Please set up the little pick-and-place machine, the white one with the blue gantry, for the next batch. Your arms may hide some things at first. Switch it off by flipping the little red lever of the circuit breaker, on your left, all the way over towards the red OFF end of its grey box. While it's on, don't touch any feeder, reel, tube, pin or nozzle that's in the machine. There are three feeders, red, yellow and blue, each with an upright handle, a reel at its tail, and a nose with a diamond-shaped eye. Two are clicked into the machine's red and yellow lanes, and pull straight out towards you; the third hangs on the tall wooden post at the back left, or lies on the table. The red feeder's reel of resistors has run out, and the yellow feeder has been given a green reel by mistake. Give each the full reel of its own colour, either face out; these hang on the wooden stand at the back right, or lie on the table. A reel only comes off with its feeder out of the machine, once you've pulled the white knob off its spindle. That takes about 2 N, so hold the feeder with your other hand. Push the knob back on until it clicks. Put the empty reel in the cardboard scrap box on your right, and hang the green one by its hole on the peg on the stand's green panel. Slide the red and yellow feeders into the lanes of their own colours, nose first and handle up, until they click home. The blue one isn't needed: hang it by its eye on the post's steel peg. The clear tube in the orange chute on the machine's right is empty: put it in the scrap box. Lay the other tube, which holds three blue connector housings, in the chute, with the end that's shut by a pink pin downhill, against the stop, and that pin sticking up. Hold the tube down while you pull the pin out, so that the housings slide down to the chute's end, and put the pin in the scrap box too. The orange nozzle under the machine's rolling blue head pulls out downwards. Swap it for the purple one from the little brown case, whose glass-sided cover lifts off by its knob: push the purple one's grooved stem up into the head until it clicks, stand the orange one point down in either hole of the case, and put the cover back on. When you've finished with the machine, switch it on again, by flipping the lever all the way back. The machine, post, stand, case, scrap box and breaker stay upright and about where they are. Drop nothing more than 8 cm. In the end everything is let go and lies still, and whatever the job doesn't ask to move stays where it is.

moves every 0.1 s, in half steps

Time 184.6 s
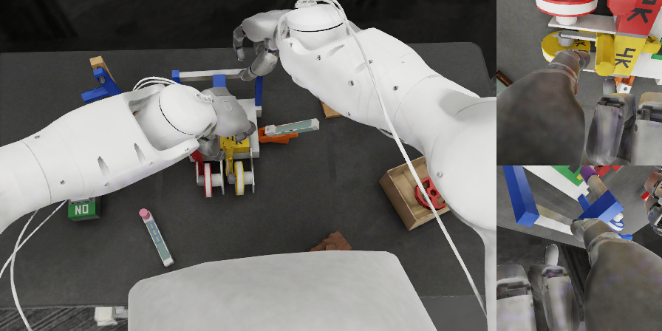C568 R500665371467594498507500400028e564593285 L492682337493600505564501577033e418599274

R533472484499508486500 L481452485504488480500
R550492472500512476500 L449456480504482474500
R565508459500514470500e543460487 L424456474506476472500
R574534451500514468500e539472489 L400458468506474472500
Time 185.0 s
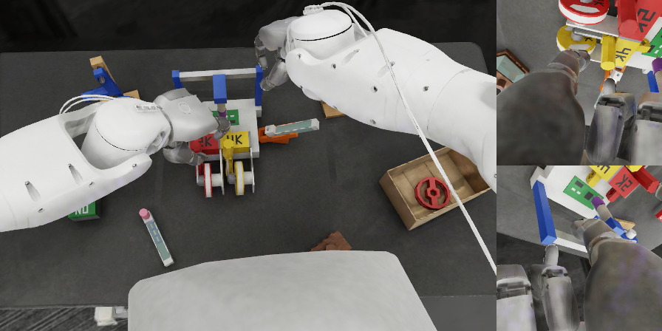C568 R511665363485599500499500400028e571584284 L480672332512599509551486585033e402597261

R578556448498516470500 L388456463504474472500
R567562457498512476500 L378458463502476474500
R555562466499508482500 L381460461502478476500
R538556475501506488500 L384464463502478480500
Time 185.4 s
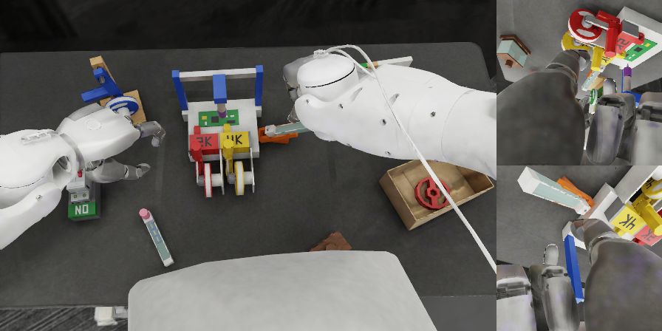C568 R524678355502600500490500400028e574583283 L455663324529595515532476592033e387593237

R527548482501504492500e482500503 L388466465501478484500
R517536489e474494504 L402470468499482486500
R504522496 L414474473499486488500
R502512500 L431478481499490492500
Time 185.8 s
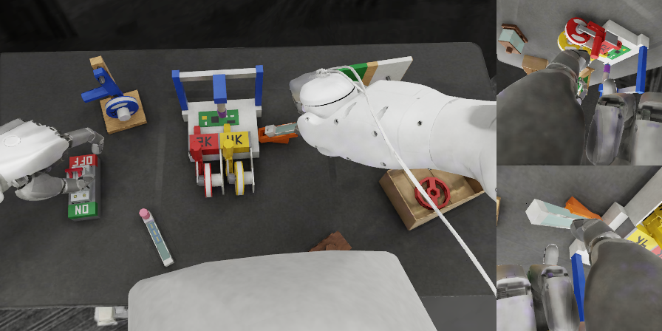C568 R528685353505600500489501401028e571583283 L436657317536592518518474595033e383591219

L445482486498494494500
L463486489
Re482488499 L477492492500498498500
Re482488499 L490496497
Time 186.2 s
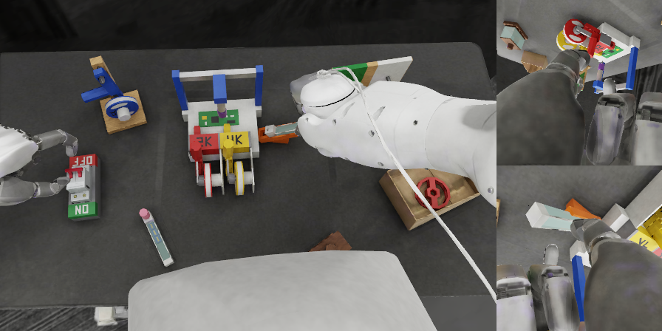C568 R528685353505600500489501401028e570583283 L428655315538591519515474595033e383590214

hold
hold
hold
hold
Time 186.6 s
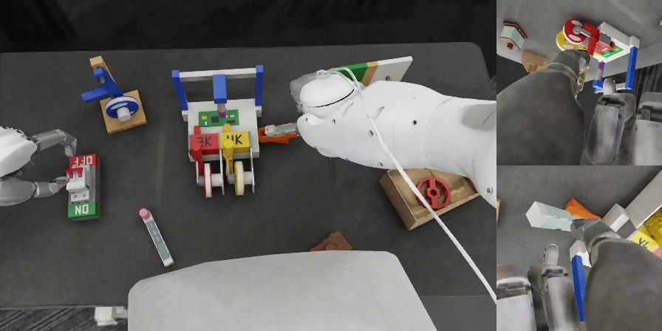C568 R528685353505600500489500401028e569583283 L428655315538591519515474595033e383590214

hold
hold
hold
hold
R502512498
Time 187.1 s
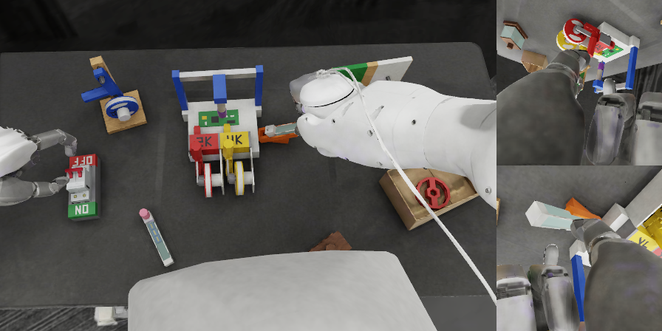C568 R528685353505600500489501401028e569583283 L428654315538591519515474595033e383590214

R504524498
R504532498
R502532500
R500528498
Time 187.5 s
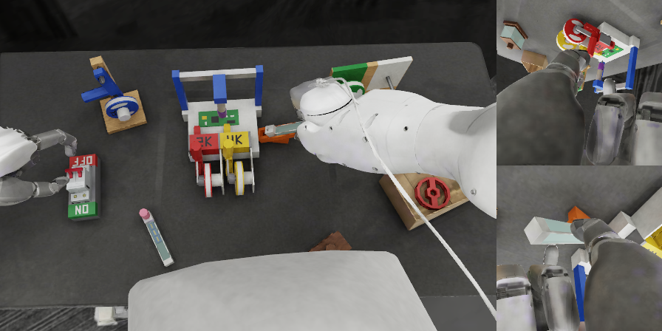C568 R528692353505600500489501401028e568587284 L428654315538591519515474595033e383590214

R500524498
R502512500500500500478e488504501
R500502500500500500478e488496501
R498500502500500500494
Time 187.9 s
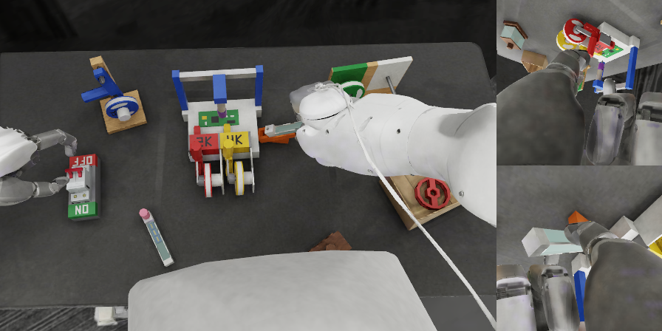C568 R528694353505600500489501401015e566588285 L428654315538591519515474595033e383590214

R500500500500500500494
R500500498500500500494
hold
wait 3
R496488502
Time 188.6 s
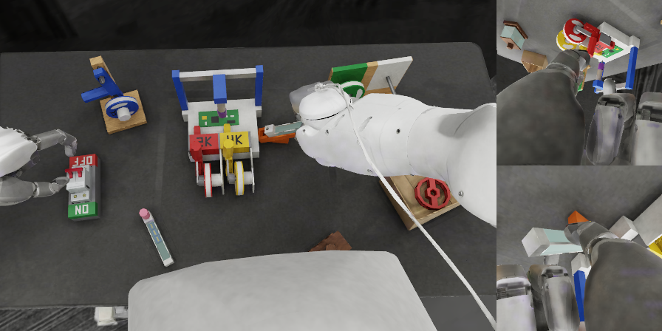C568 R528693353505600500489501401015e566587285 L428654315538591519515474595033e383590214

R492476501
R490472501
R490470499500498502490
R511466491499496508490
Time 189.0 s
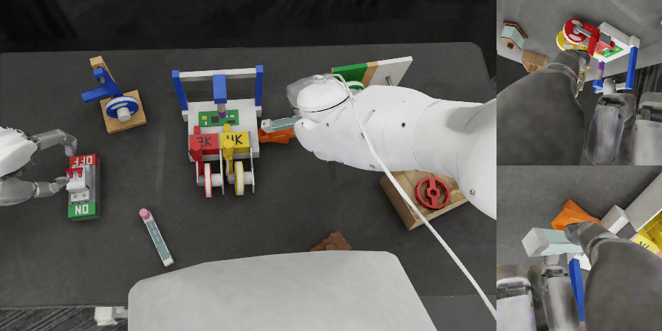C568 R527687352503600500490500400015e569583283 L428654315538591519515474595033e383590214

R531464482497496512490
R564464475497494514490
R587466464497492518490
R607476460498494520490
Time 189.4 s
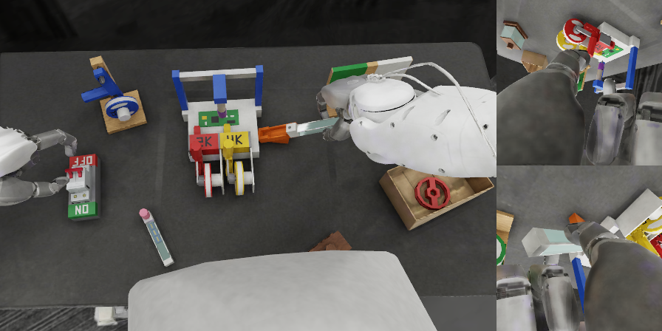C568 R542680346491600498496497400015e584575277 L428654315538591519515474595033e383590214

R620484457498494520490e594478447
R624494455499492518490e586488444
R624502455499492514490
R622510455501494512490
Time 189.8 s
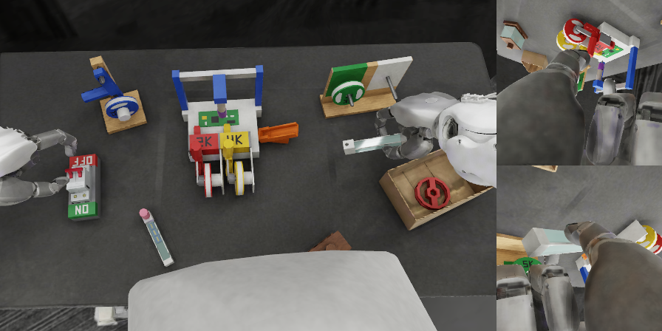C568 R566679337480598496502496400015e602573266 L428654315538591519515474595033e383590214

R619512459503494510490
R609510462502494506490
R597508465502496504490
R580508472504496504490
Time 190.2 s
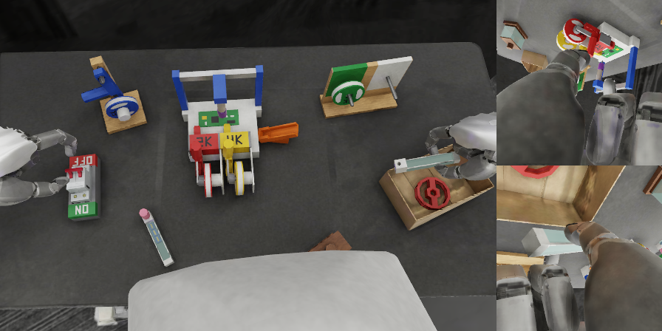C568 R591682328475597497507498400015e614576256 L428654315538591519515474595033e383590214

R566508477
R545510483502498500490
R529510490
R514524495
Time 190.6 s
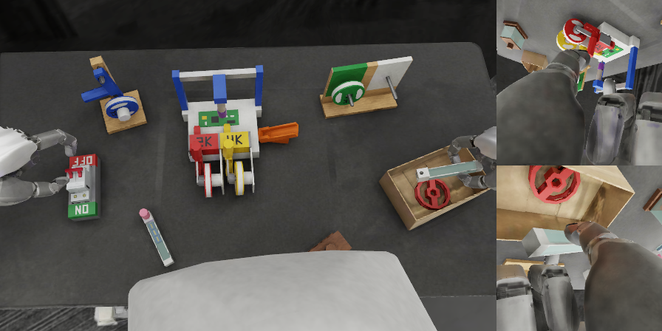C568 R600684325474597498509500400015e617580253 L428654315538591519515474595033e383590214

R504538498e508532505
R500552498e505542512
R500562498
R500552500
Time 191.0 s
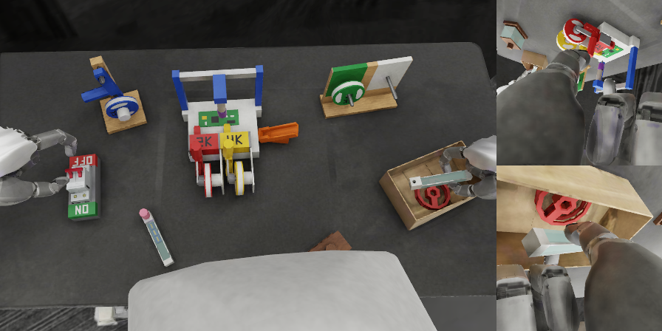C568 R601695324474597498509500400015e617587256 L428654315538591519515474595033e383590214

R500540500
R500528500
R498522500
R498512500502500500519
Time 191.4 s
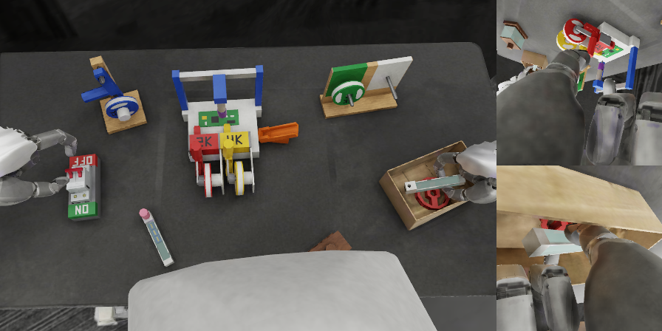C568 R601701324474597498509500400016e616592258 L428654315538591519515474595033e383590214

R500502500502500500519
R500500500500500500513
hold
hold
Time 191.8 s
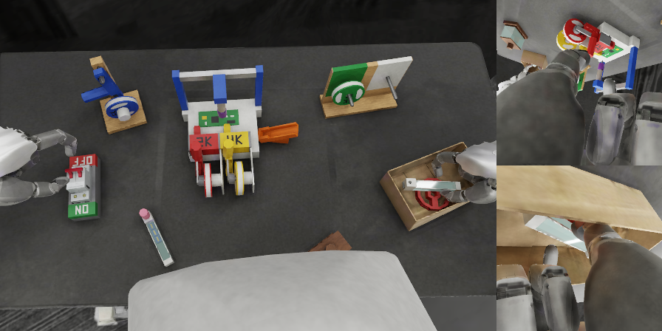C568 R601701324474597498509501400030e617591258 L428654315538591519515474595033e383590214

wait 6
R500482500 L506510496502502504500
R500464500 L513522491503506508500
R502446502 L523542484511518519500
R502436502 L534558478516526527500
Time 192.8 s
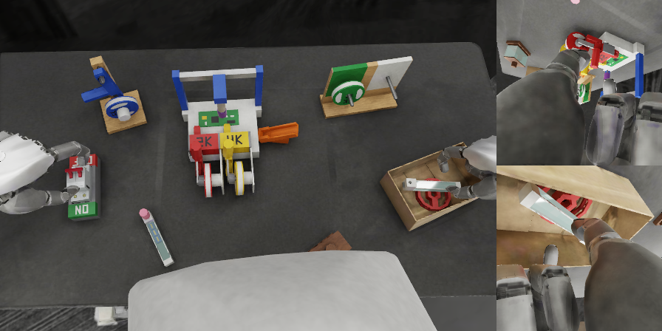C568 R600692324474597498509500400030e618586255 L432661313530593521527471592033e383590217

R502448502 L546578471516538533500
R500466502 L555594464517546539500
R500484500 L561598465513550539500
R500496500e509506489 L561598467509550539500
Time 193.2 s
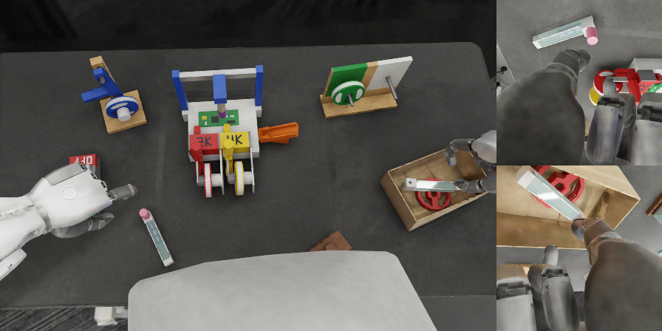C568 R600686324474597498509500400030e619582252 L442679306512596524560473575033e384593225

Re509508491 L554586474503544536500
L546574477500538532500
L533556486498530526500
L522542496496522522500
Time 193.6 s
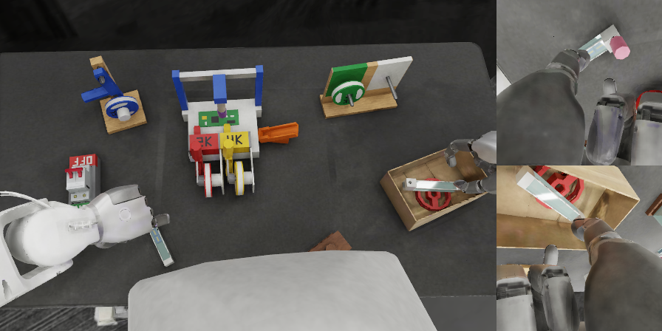C568 R601687324474597498509500400030e620583251 L452696302493597524585493552033e388598240

L512530501497516516500
L506520502497510510500
L502510500498504506500e510490523
Le507488515
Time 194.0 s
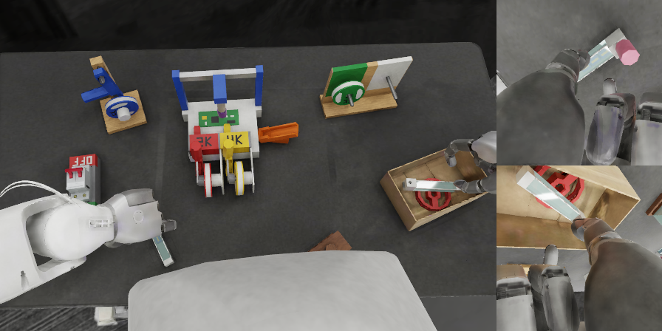C568 R601686324474597498509500400030e620583251 L453700301488597522588500547033e391599246

L502496504
hold
hold
hold
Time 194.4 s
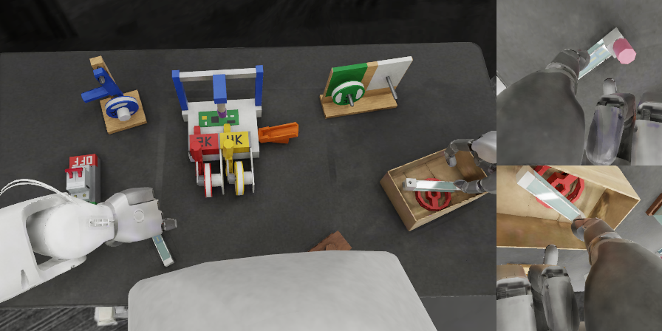C568 R601686324474597498509500400030e620583251 L453700302488597522588500547033e391598246

hold
hold
L500512506
L499526510
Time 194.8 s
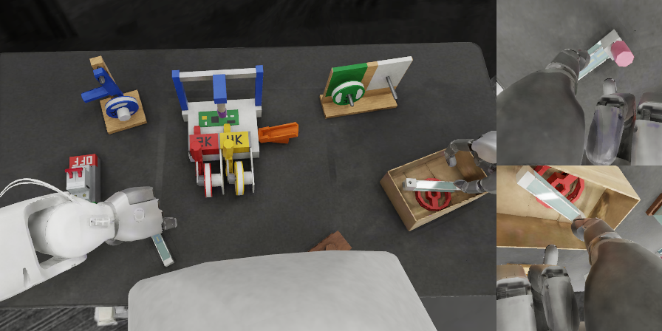C568 R601686324474597498509500400030e620583251 L453702303488597523588500547033e392599248

L497532508
L498530506
L498526504e520492532
L498522504e521486536
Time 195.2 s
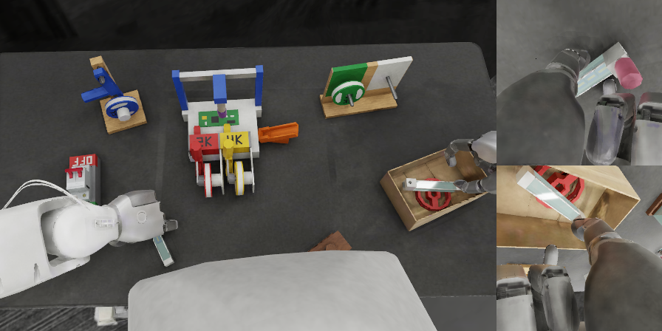C568 R601686324474597498509500400030e620583251 L452708303488597522588500547033e395600252

L499508508502500500473
L500502502500500500473
L500500502500500500494
L500500500500500500495
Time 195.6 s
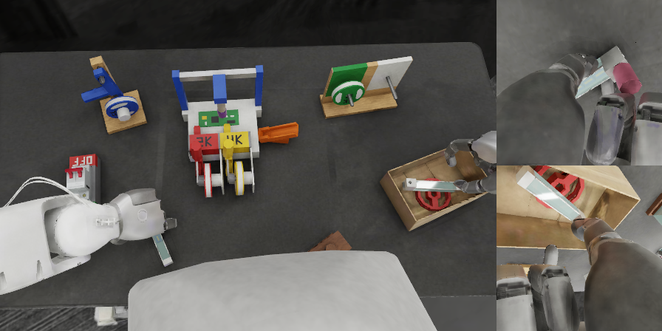C568 R601686324474597498509500400030e620583251 L452709304488597523588500547015e396599254

L500500500500500500495
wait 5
R488494499 L500486500
R476488498 L500472500
R452476494498502502500 L500460500498498500490
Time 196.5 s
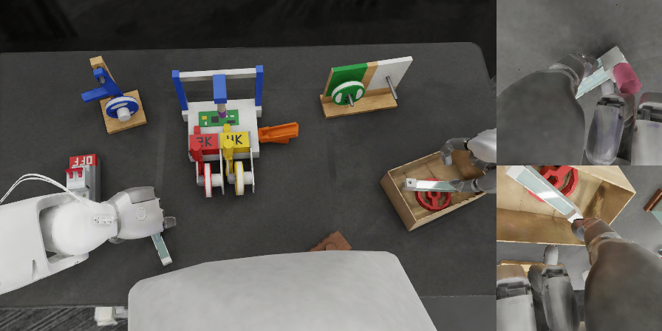C568 R598685324474597498509501400030e619581250 L452706304488597523588500547015e395598253

R432468491496502504500 L500454500496496500490e496462494
R413456489492504503500 L520452506486484503490e509462513
R397446488490506505500 L539448513478472504490
R389440488487508509500 L569440513472460504490
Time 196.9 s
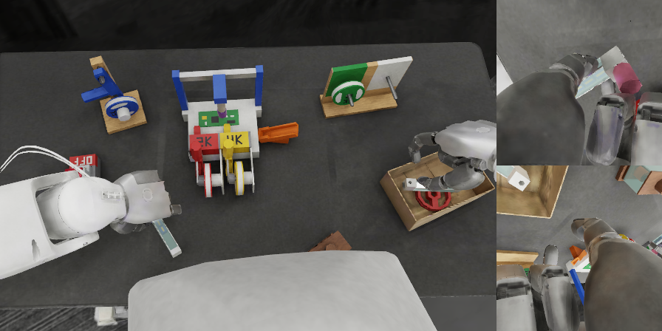C568 R576674321469595493504494400030e616573250 L458694305484598506579509561015e397591256

R387442485483510509500 L591432515466450503490
R387442485481512513500 L601430516467446506490
R387442485479514514500 L603430514471446508490
R389444486475514518500 L601434512475450510490
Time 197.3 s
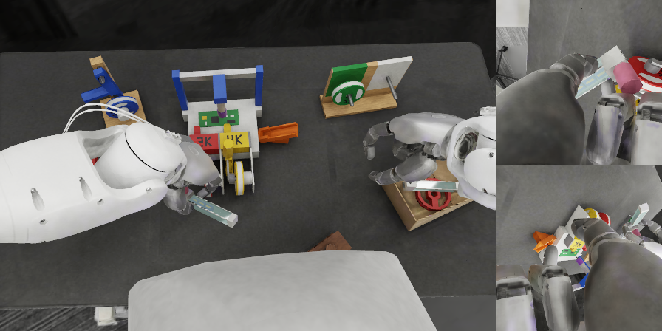C568 R550661319458589482495478402030e612567251 L480678309483596476547529583015e408589267

R389446484472516522500 L598438509479454512490
R401460482472516524500 L590444507483462513490
R413468485474514524500 L582448508487468513490
R431486487481510517500 L566456507491476509490e578450532
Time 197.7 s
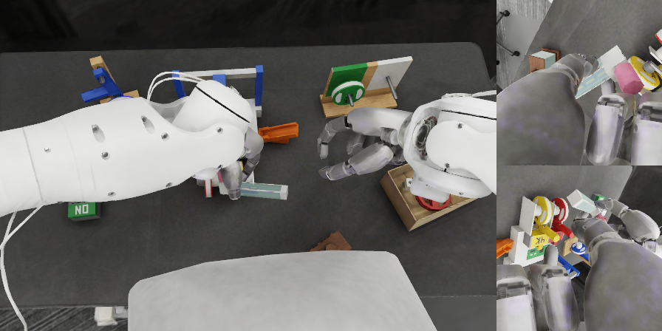C568 R530652315441576472490459410030e608566256 L498667311484590459518543588015e423586277

R445502486487506511500 L554464504493484508490e581420520
R465510487493504508500 L536474507498490506490
R481514491 L526482504
R490508495 L510494501e522476500
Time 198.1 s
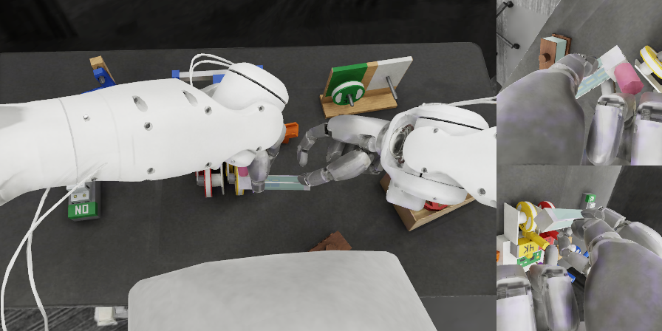C568 R523654313437572471490454412030e606568259 L505662312484589456511546588015e434577279

R496502500 Le514482499
hold
hold
hold
R490508495494502498500
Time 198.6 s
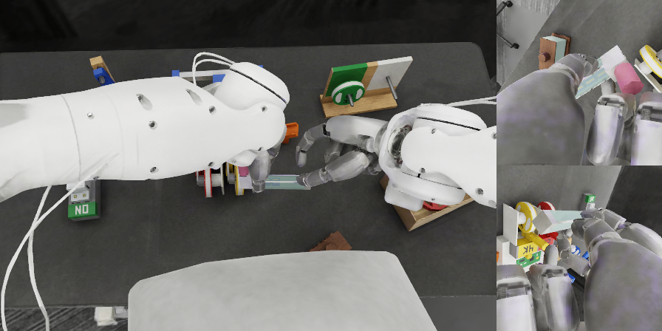C568 R522655313437572470489454412030e605568260 L505662312484589457511545588015e435574279

R483516493490506497500
R479520492494504498500
R479522490496502498500
R483518491
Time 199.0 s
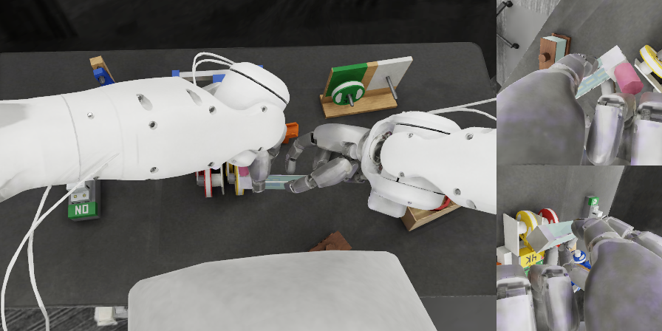C568 R518659311437571469486450415030e602568264 L505662312484589457511545588015e435574279

R486516493
R492508495500500500476
R498502498500500500476
R500500500500500500494
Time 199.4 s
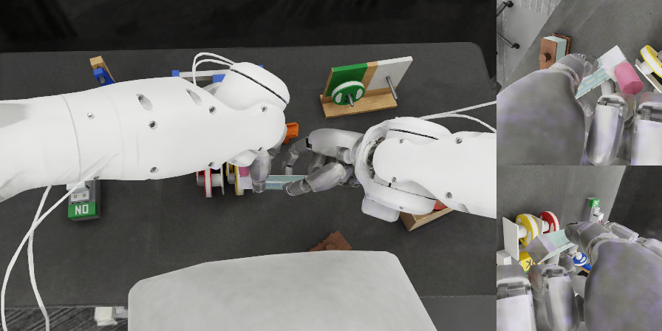C568 R517660311437571469486450415016e601569265 L506662312484589456511545588015e435574279

R500500500500500502494
R500500500500500502494
hold
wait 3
L500500500500498502520
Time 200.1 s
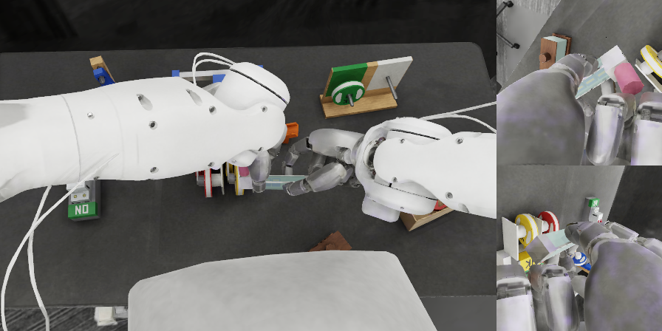C568 R517660311437571469486450415016e601569265 L506662312484589456511546588015e435574279

L500500500500498502520
L500500500500500500513
hold
hold
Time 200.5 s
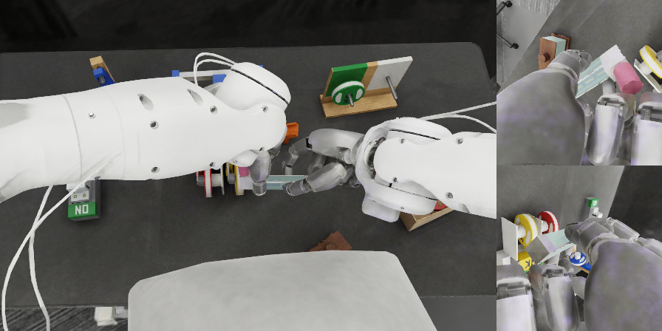C568 R517660311437571469486450415016e601569265 L505662312484589456511546588029e436574279

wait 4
L501486508
L505472514
R501506510502498498490 L507464517e525458492
R504512520502498496490 L507462519e531450488
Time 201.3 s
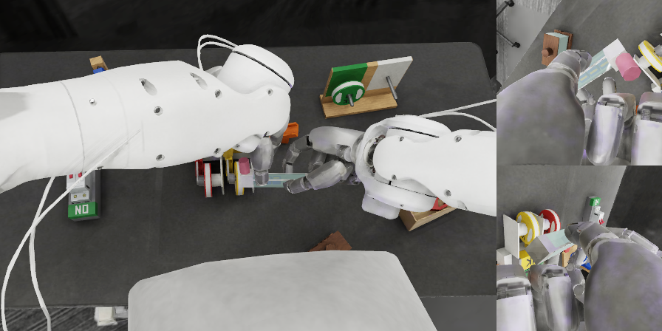C568 R517661312438572469486451414016e600570266 L506656315484588456510546588029e438570278

R509524539507496492490 L508478523506504498500
R512534555511492487490 L506500525512508497500
R516546573518488477490 L505528542522514498500e522492502
R519556588524486472490 L506550559530520496500e530500506
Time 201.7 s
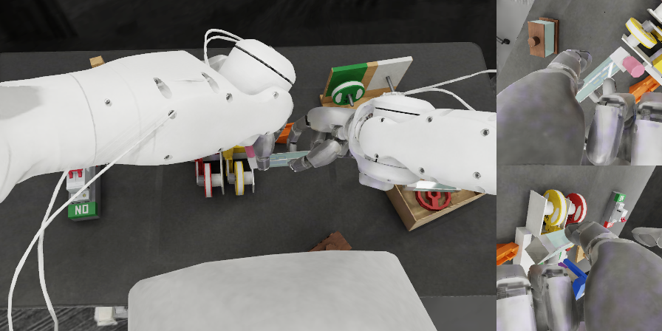C568 R521669327450583474486463408016e592572272 L508658323483594470519533593029e443568278

R519558592530488470490 L508572575546530498500
R517560592532490468490 L509590587558534498500
R516552579528492472490 L512586579556532500500
R513544565526492478490 L512576573552530502500
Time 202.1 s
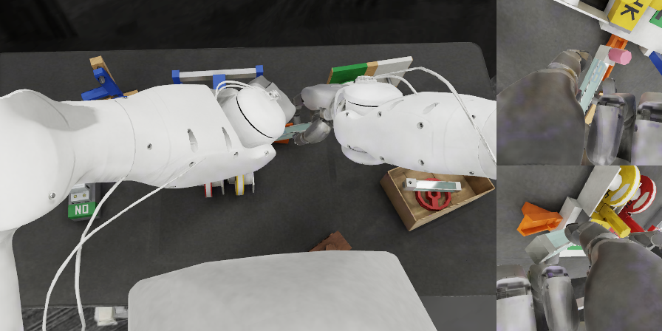C568 R524680344469594489487485402016e580578280 L509674339481598510538498592029e448575282

R512538551521496484490 L512562559542522501500
R511536539517498487490 L509552545534516501500
R508528523511498493490 L504536528522512502500
R505520508506498496490 L501526514512506501500
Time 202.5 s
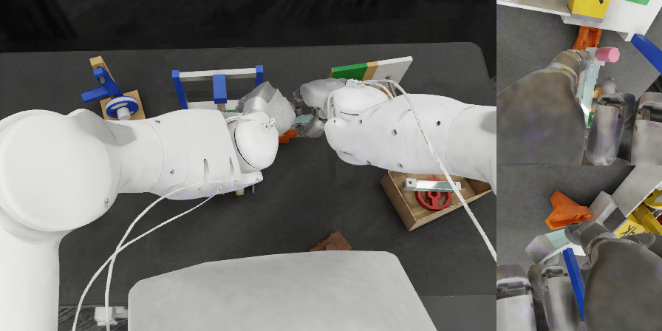C568 R527688353479598502488499401016e574584283 L511685350484591539551474582029e454586284

R502508502 L501512508506502500500
L500504500
Le492506501
hold
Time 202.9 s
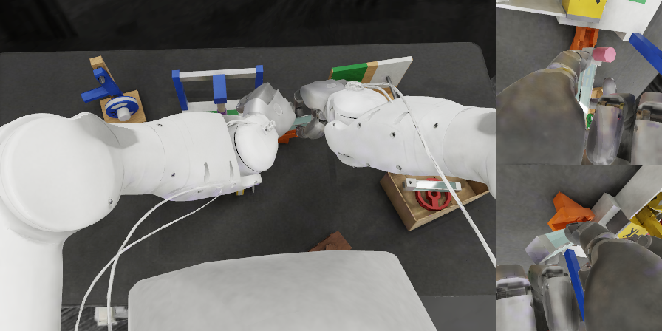C568 R527689353479598502489500401016e574584283 L511686351484590540552473581030e454587284

hold
hold
hold
hold
R504508500500500502490
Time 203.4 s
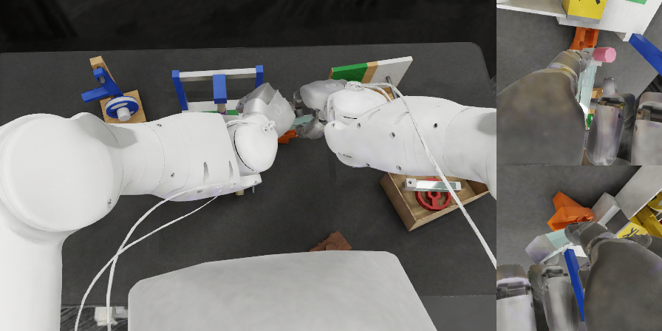C568 R527689353479598503489500401016e574585283 L511686351484590540552473581030e453588284

R506516500502498504490
R506518498500498500490
R506514498
R502512500500500498490 L500506502e486516501
